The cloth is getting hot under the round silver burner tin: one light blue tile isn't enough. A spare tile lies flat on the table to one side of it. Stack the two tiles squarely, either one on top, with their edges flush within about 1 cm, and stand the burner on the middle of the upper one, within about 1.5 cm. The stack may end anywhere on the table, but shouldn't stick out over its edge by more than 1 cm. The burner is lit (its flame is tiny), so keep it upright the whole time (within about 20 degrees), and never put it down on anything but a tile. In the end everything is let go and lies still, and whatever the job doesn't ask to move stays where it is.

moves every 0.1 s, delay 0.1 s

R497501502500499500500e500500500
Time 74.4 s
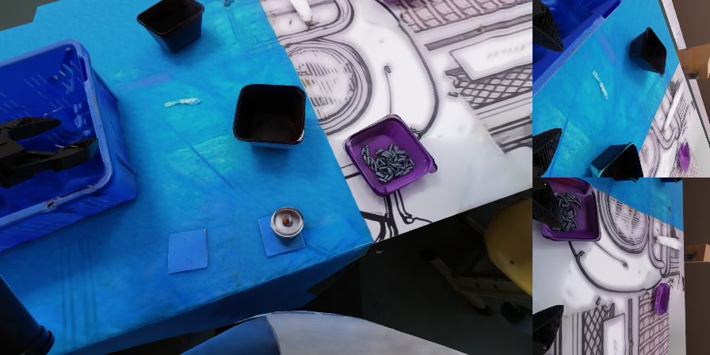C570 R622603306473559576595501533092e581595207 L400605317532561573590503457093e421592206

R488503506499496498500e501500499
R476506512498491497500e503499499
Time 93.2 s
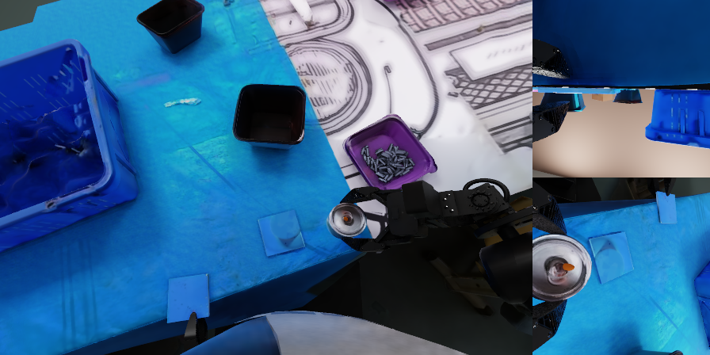C570 R531643275429571503505500600075e605581193 L447661225487500599500400500029e438577167

L499500499500500500471
L499500499500500500471
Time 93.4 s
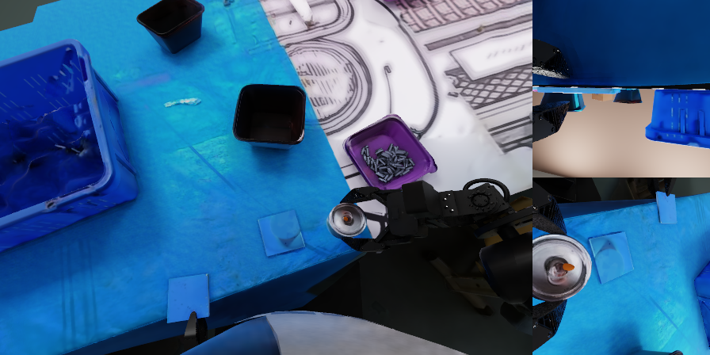C570 R531643275429571503505500600075e605581193 L447661225487500599500400500024e438577167

L499500500500500501480
L499500500500500501494
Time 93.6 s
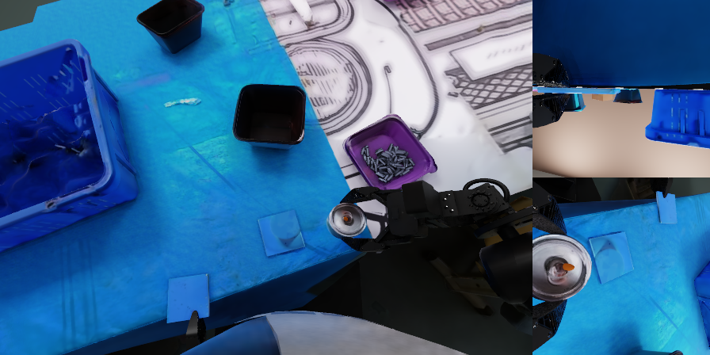C570 R531643275429571503505500600075e605581193 L446661225487500599500400500006e438577167

L500500500500500500494
L500500500500500500494
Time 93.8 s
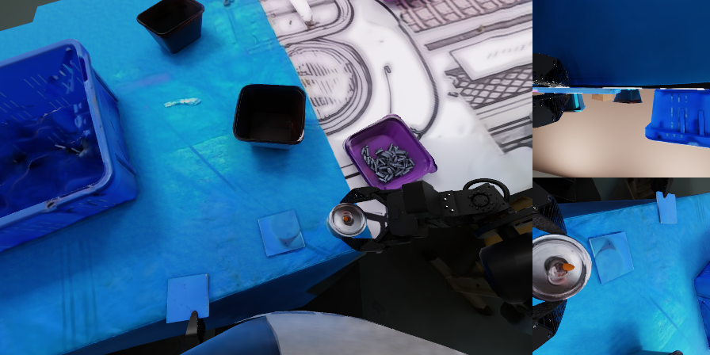C570 R531643275429571503505500600075e605581193 L446661225487500599501400500006e438577167

L500497500
L500494500
L500482499e485486490
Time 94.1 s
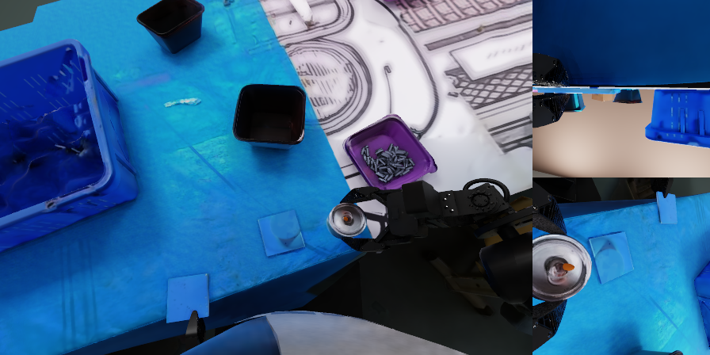C570 R531643275429571503505500600075e605581193 L446660225487500599501400500006e437576167

L500472499e480478484
L503468499
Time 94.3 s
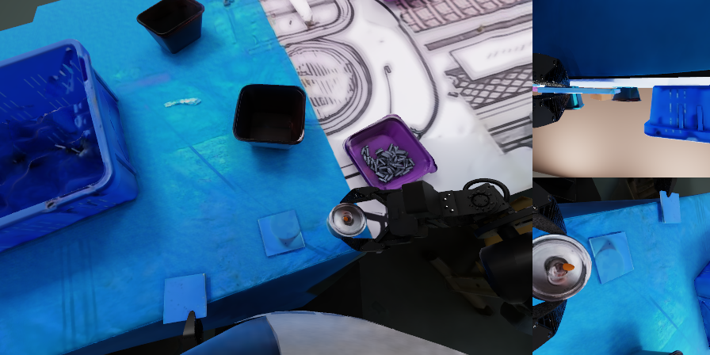C570 R531643275429571503505500600075e605581193 L446656225487500599501400500006e435573165

L502468498
L501480498
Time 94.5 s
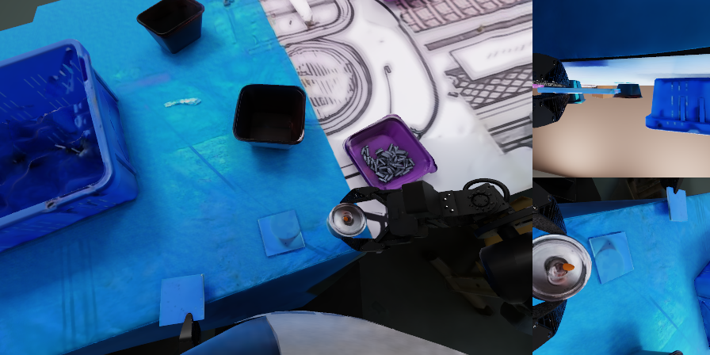C570 R531643275429571503505500600075e605581193 L446650225487500599501400500006e431569161

L500492499
hold
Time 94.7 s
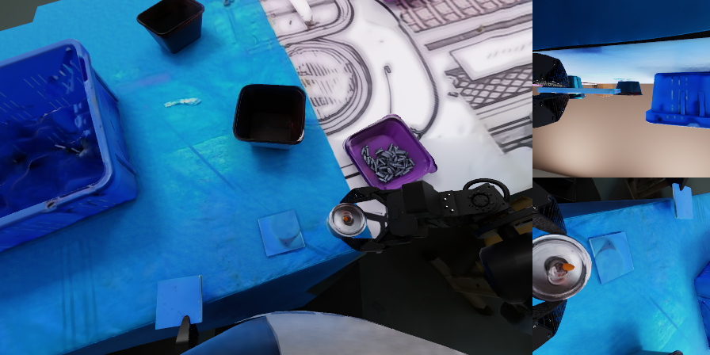C570 R531643275429571503505500600075e605581193 L446647225487500599501400500007e430566160

hold
hold
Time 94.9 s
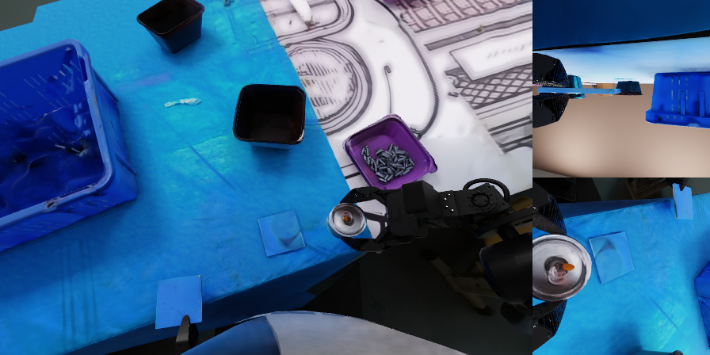C570 R531643275429571503505500600075e605581193 L446647225487500599501400500007e429565160

hold
L507497508497508500494
L513495516495515500494
L515492518495518500494
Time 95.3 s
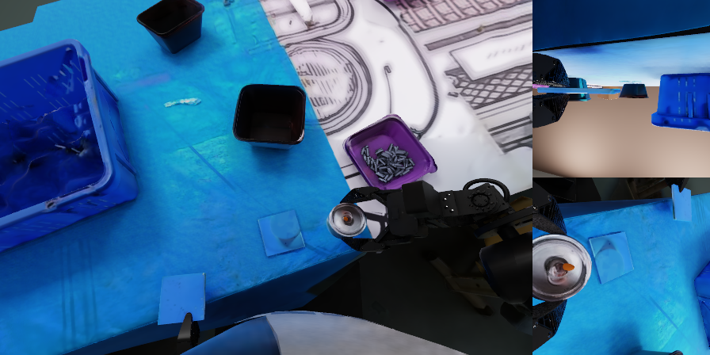C570 R531643275429571503505500600075e605581193 L448647227494503600501400503007e426564160

L517493518494518499494
L517493518494518500494
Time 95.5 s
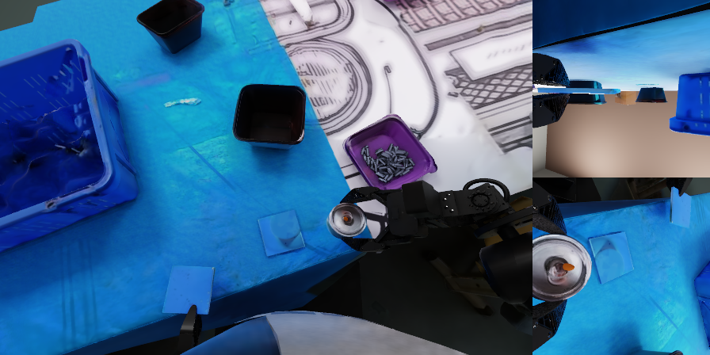C570 R531643275429571503505500600075e605581193 L451646231507507599502400507007e418561161

L517493519495518501494
L517493518495518501494
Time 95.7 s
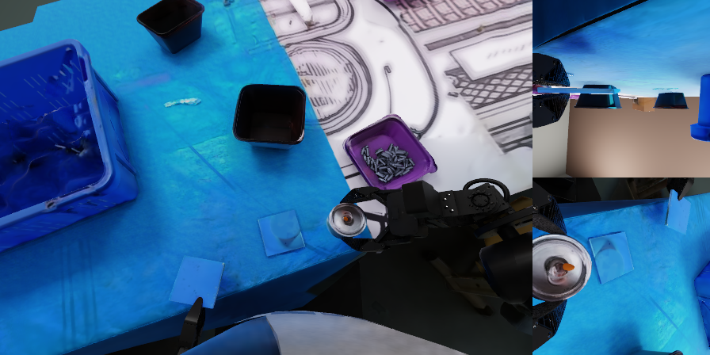C570 R531643275429571503505500600075e605581193 L455645235520512597503401511007e410559164

L517493518495518501494
L518494518495518501494
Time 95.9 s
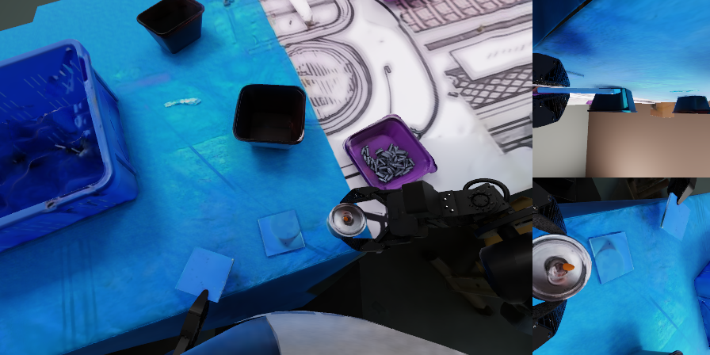C570 R531643275429571503505500600075e605581193 L458644238532516593506401515007e403556169

L519495518495518502494
L519495519495519502494
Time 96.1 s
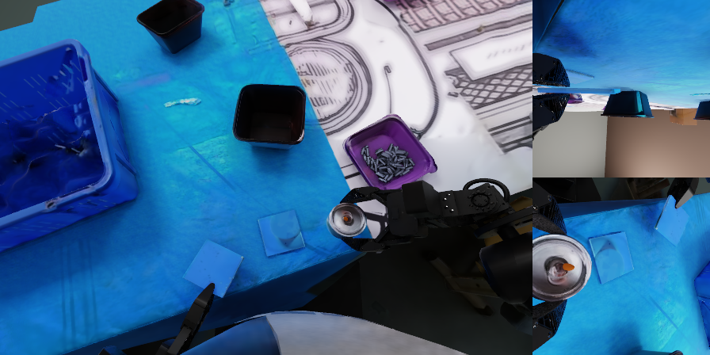C570 R531643275429571503505500600075e605581193 L462644241543521588510402518007e396554174

L518494521496519502494
L518495521497518503494e477491532
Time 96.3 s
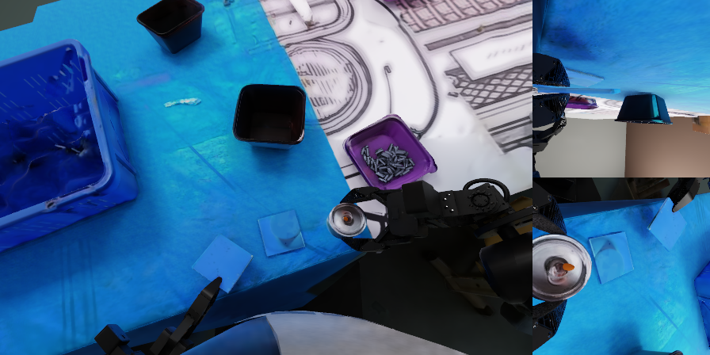C570 R531643275429571503505500600075e605581193 L466643245554526580514403521007e390552181

L519496521497518504494e481492532
L519496520497518504494
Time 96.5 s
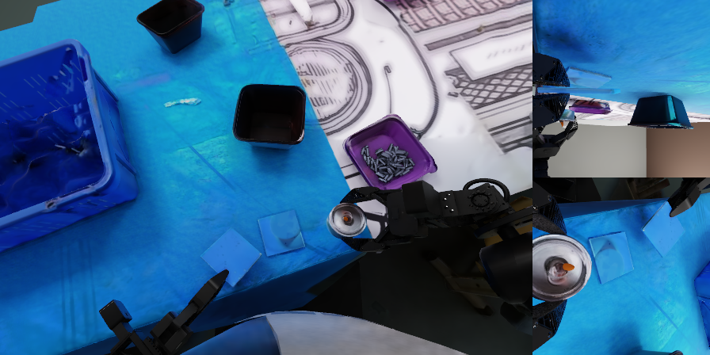C570 R531643275429571503505500600075e605581193 L469643248564530571520405522007e386550188

L519496521498519504494
L520497520498518504494
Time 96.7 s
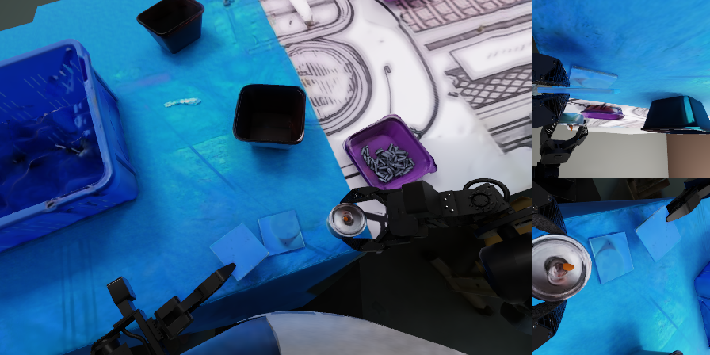C570 R531643275429571503505500600075e605581193 L473643251571534561526406522007e382549195

L519498521498518504494
L518498519499517504494
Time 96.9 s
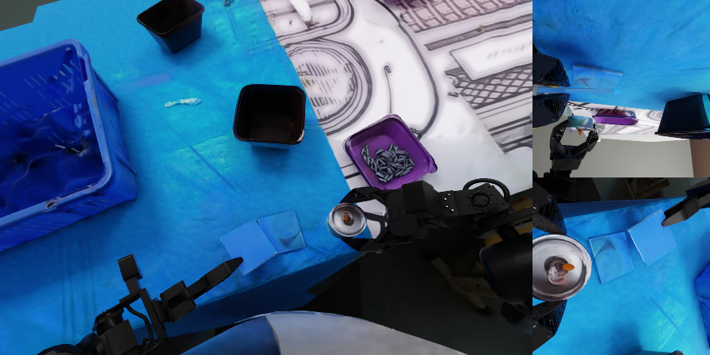C570 R531643275429571503505500600075e605581193 L477643254578538550532408521007e380549202

L515498518500514504494
L513498515500511503494
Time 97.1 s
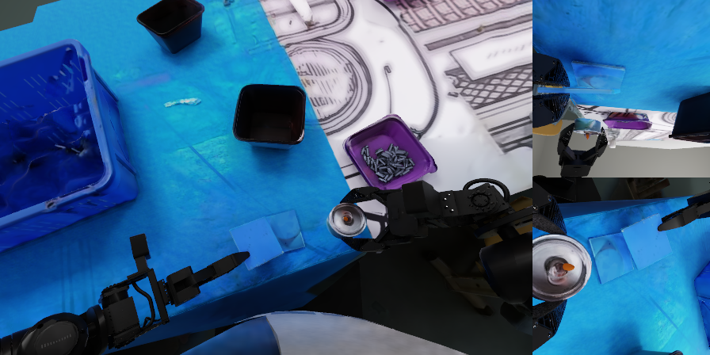C570 R531643275429571503505500600075e605581193 L481644257582541540537409519007e379549207

L507498510500506501494
L505499509500504501494
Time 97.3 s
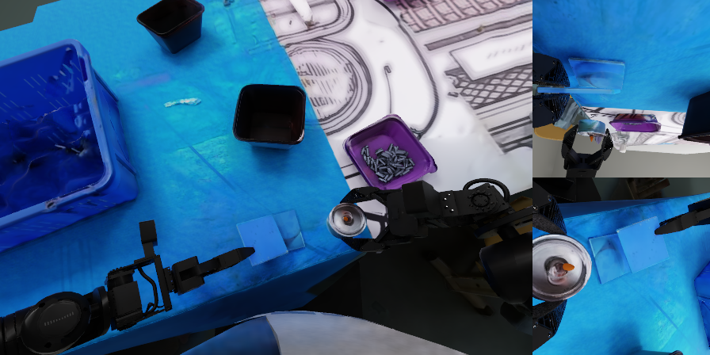C570 R531643275429571503505500600075e605581193 L483643259583543534540410516007e379550209

L505502506499505502494
L506500507500505501494
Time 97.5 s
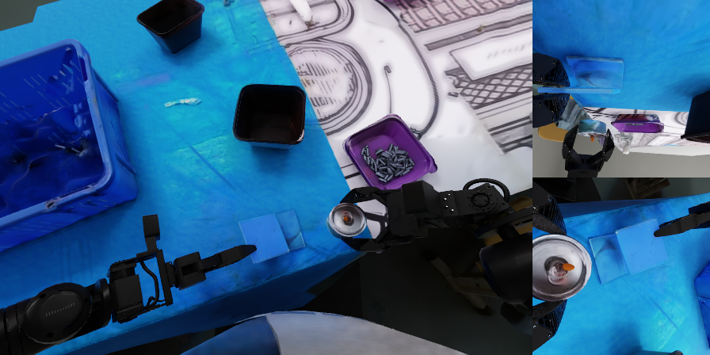C570 R531643275429571503505500600075e605581193 L484644260584544531541410515007e379551210

L505500506500504501494
L505501505500504501494
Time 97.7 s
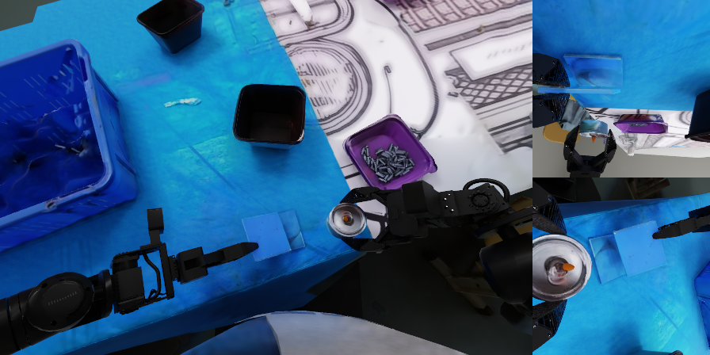C570 R531643275429571503505500600075e605581193 L485644261585545528543411514007e379552211

L505501505500503501494
L504501505500503501494
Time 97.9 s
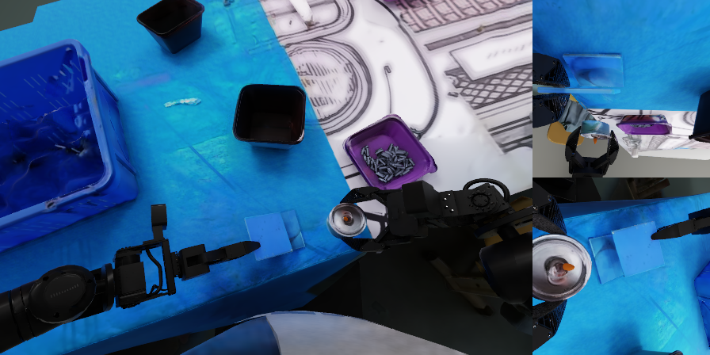C570 R531643275429571503505500600075e605581193 L486644261585546526544411513007e380553212

L504501504500504501494
L503500504
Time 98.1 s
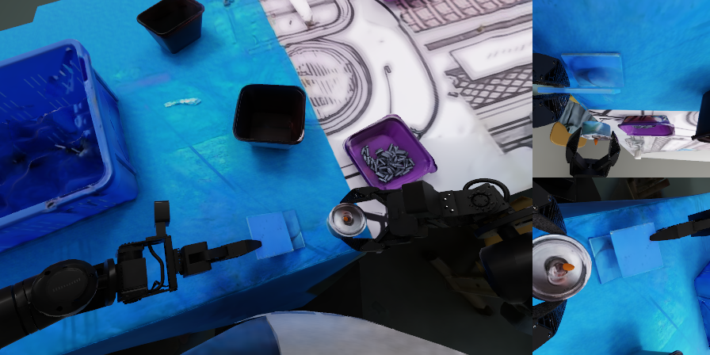C570 R531643275429571503505500600075e605581193 L487644262585547523545412512007e380554213

L501499503
L501500501
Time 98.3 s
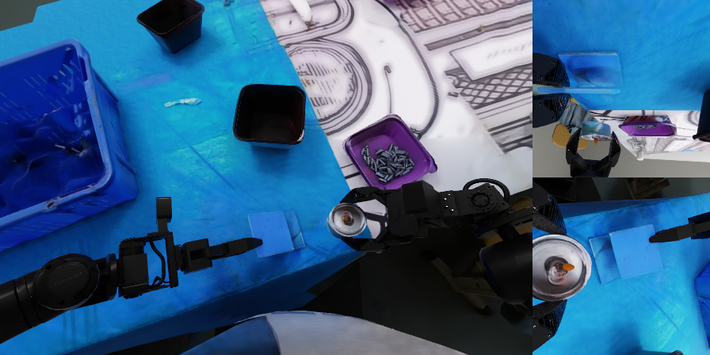C570 R531643275429571503505500600075e605581193 L487644263585547522546412511007e380554213

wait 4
L509502502
L518505504
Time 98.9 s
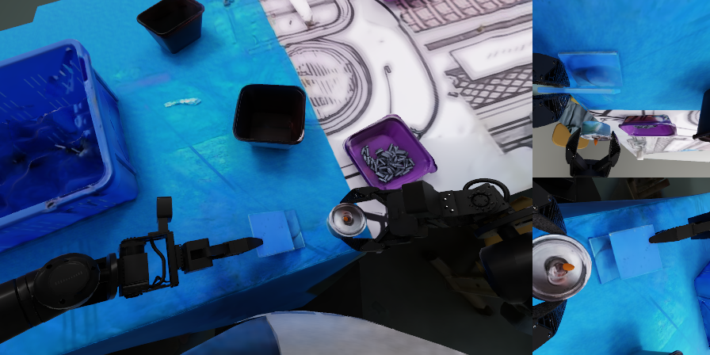C570 R531643275429571503505500600075e605581193 L488645263585547522546412511007e381555213

L519505505
L514506505
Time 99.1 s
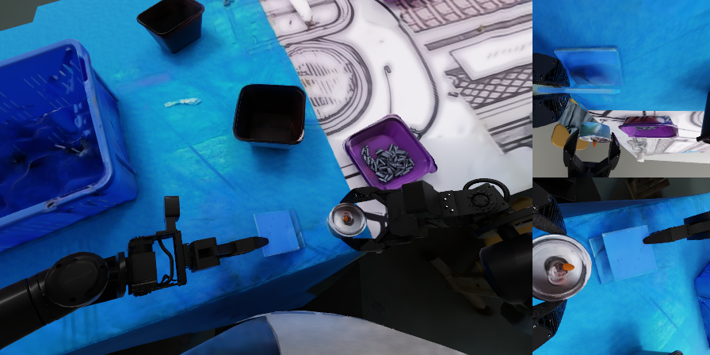C570 R531643275429571503505500600075e605581193 L491646263585547522546412511007e383559212

L507507503
L504507501
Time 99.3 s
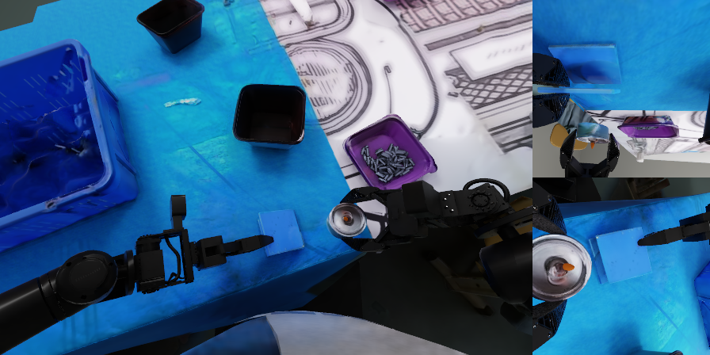C570 R531643275429571503505500600075e605581193 L494647264585547522546412511007e384562212

L501507501
L501506501
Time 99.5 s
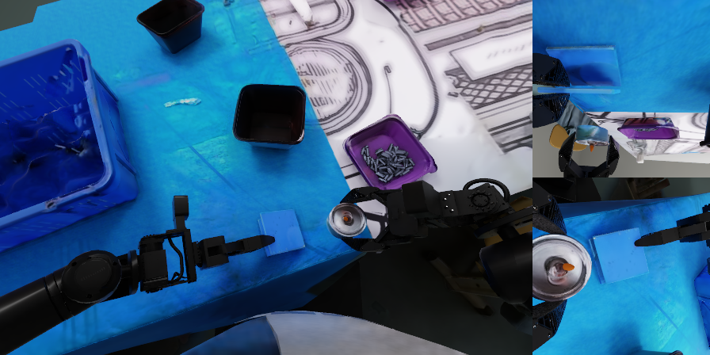C570 R531643275429571503505500600075e605581193 L494648264585547522546412511007e385563212

L500504501500500500514
L500501500500500500509
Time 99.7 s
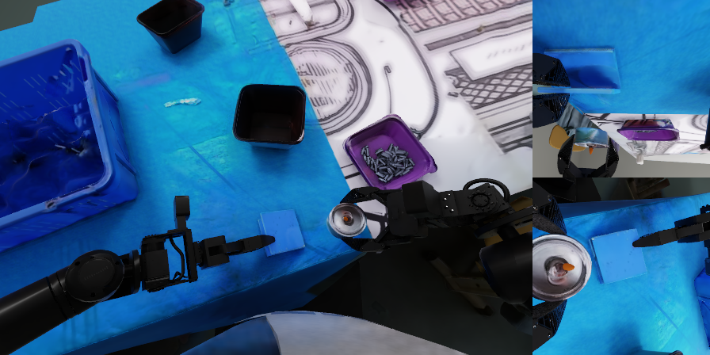C570 R531643275429571503505500600075e605581193 L494650265585547522546412511007e386564212

L500499500500500500507
hold
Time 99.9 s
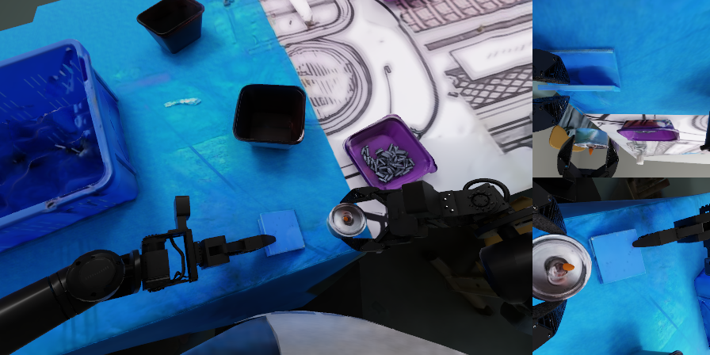C570 R531643275429571503505500600075e605581193 L494650265585547522546412511014e386564212

hold
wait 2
L499504500500500500511
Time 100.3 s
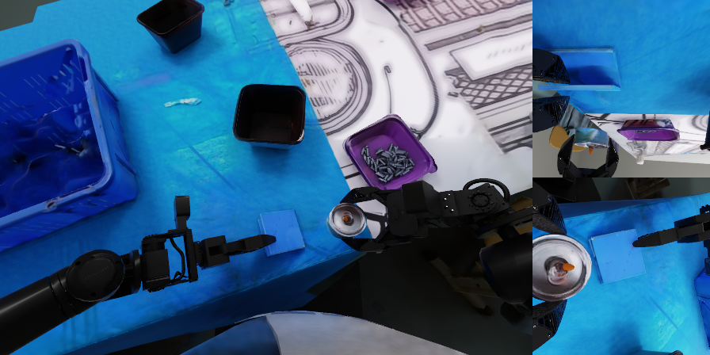C570 R531643275429571503505500600075e605581193 L494650265585547522546412511014e386564212

L497507499500500500511
L496509499500500500508
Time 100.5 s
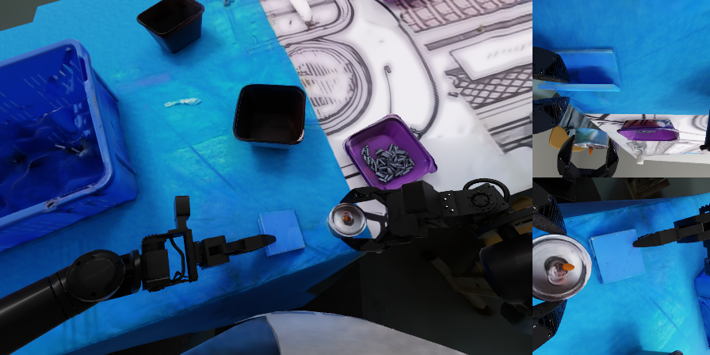C570 R531643275429571503505500600075e605581193 L494650265585547522546412511019e386564212

L497510499
L496510499
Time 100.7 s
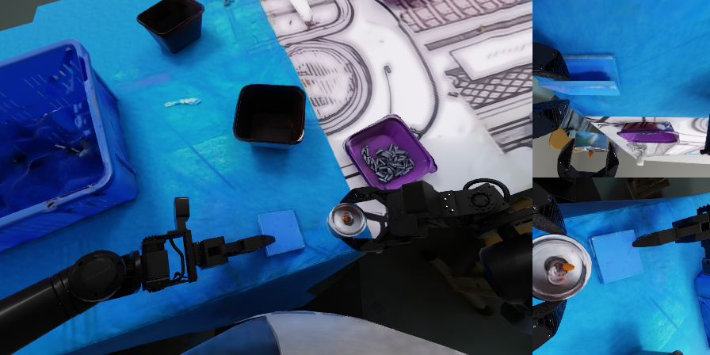C570 R531643275429571503505500600075e605581193 L493652264585547522546412511024e387565211

L495509499
L493506498
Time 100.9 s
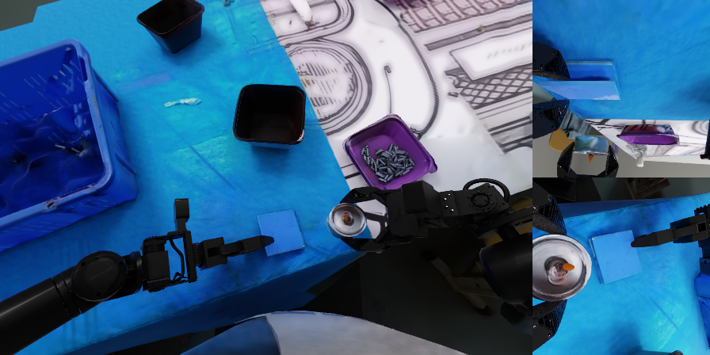C570 R531643275429571503505500600075e605581193 L492654264585547522546412511024e387566211

L493503498
L491502497
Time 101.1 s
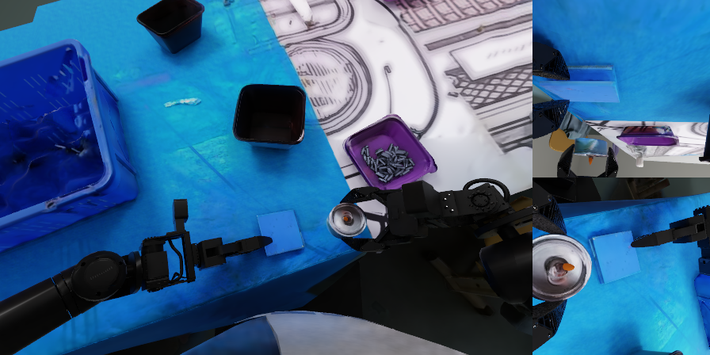C570 R531643275429571503505500600075e605581193 L491654264586547522545412511024e387565211

L490502498
L489502498
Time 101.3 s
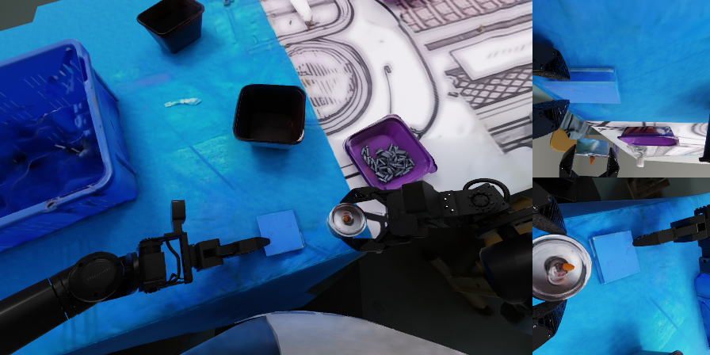C570 R531643275429571503505500600075e605581193 L490655263586547522545412511024e386564211

L489502497
L485500496
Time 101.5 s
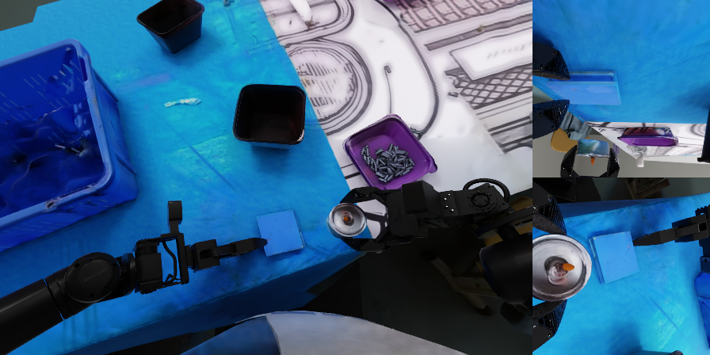C570 R531643275429571503505500600075e605581193 L488655263586547522545412511024e385563212

L482498495
L483498496
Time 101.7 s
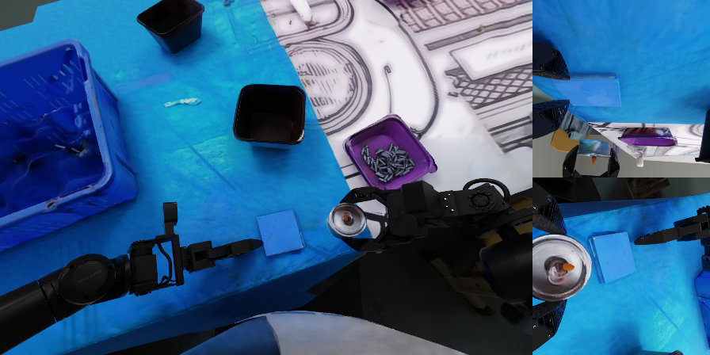C570 R531643275429571503505500600075e605581193 L485654262586547522545412511024e384561212

L491499497
L489493496
